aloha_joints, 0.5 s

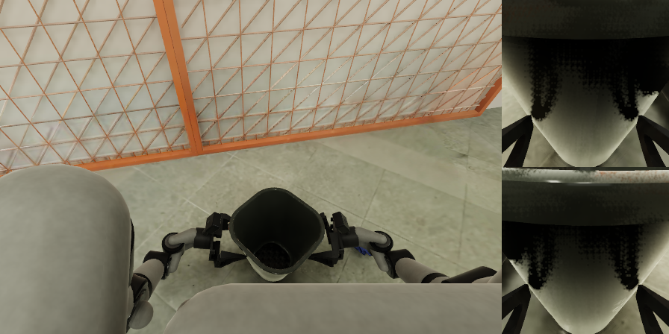R joints -3 20 -14 -44 13 -51 -85, 394 -92 135, 0 98 -19, 100 0 1, 90. L joints -3 19 -14 -43 13 -51 -86, 393 90 133, 1 -98 -18, -100 -1 1, 89. Torso joints 76. Base. Camera 65 60 798, 68 1 -73, 0 -100 -1
[-0.054, 0.340, -0.239, -0.745, 0.227, -0.891, -1.495, 0.99, -0.052, 0.354, -0.244, -0.768, 0.221, -0.895, -1.487, 0.99, 0.076, 0.000, 0.000, 0.000]

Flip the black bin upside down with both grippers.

[-0.054, 0.387, -0.359, -0.820, 0.261, -0.863, -1.393, 0.95, -0.049, 0.397, -0.360, -0.834, 0.267, -0.865, -1.391, 0.94, 0.076, 0.000, 0.000, 0.000]
